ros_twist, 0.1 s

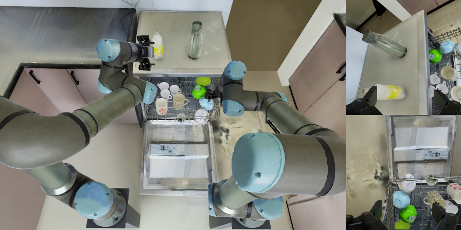R 487 -194 -570, 24 1 -97, 4 100 2, 80. L 625 126 -397, 63 -43 -64, -72 -3 -69, 88. Camera -123 40 305, 51 -1 -86, 0 -100 2

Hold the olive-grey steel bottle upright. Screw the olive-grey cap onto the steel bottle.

right_twist: {linear: {x: 0.083, y: 0.130, z: -0.223}, angular: {x: 0.03, y: 0.21, z: -0.03}}
right_gripper: {position: 0.081}
left_twist: {linear: {x: 0.190, y: -0.183, z: -0.093}, angular: {x: -1.06, y: 0.39, z: 0.56}}
left_gripper: {position: 0.088}
